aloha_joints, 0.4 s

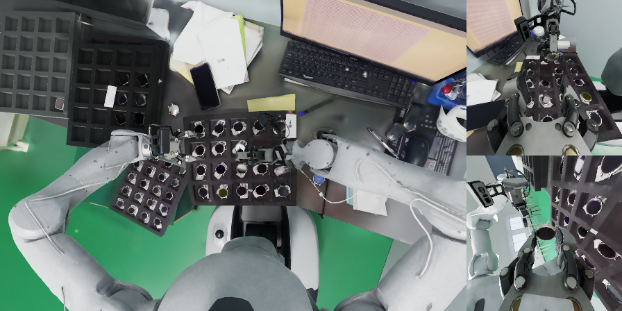R joints 12 -53 -46 -101 73 -21 19, 342 27 145, 0 92 -38, 1 -38 -92, 37. L joints -3 -40 48 -79 51 -32 66, 368 154 167, 0 -99 -13, -100 0 -1, 60. Camera 346 -75 991, -1 15 -99, -1 -99 -15
[-0.058, -0.693, 0.839, -1.373, 0.890, -0.560, 1.158, 0.50, 0.216, -0.928, -0.802, -1.765, 1.270, -0.362, 0.325, 0.31]

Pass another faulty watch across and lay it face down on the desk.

[0.053, -0.754, 0.801, -1.319, 0.881, -0.504, 1.285, 0.50, 0.068, -0.987, -0.726, -1.626, 1.311, -0.550, 0.380, 0.25]
